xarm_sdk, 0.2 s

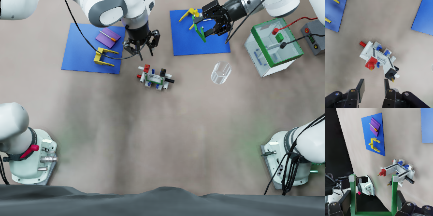R 402 -141 277, -23 82 -52, -15 -55 -82, 77. L 323 61 221, -20 -17 -96, 34 -94 9, 38. Camera -172 1 1146, 29 0 -96, 1 -100 1
right.set_servo_cartesian([402.2, -141.0, 276.8, -122.3, 14.4, 6.6])
right.set_gripper_position(742)
left.set_servo_cartesian([323.3, 60.6, 220.7, 174.4, 14.3, 18.4])
left.set_gripper_position(364)

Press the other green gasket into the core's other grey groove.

right.set_servo_cartesian([402.2, -141.0, 276.8, -122.2, 14.4, 6.7])
right.set_gripper_position(359)
left.set_servo_cartesian([324.5, 63.4, 202.1, 175.7, 8.2, 5.6])
left.set_gripper_position(371)
